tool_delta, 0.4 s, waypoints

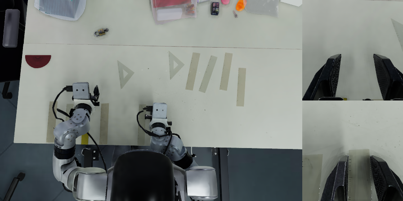R 44 847 88, 3 69 72, 100 1 -4, 27. L -207 788 155, 0 63 77, 100 0 0, 41. Camera 857, 2 99 14, 100 -2 0

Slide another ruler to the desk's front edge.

R488500496500498499496 L499499500501500500501
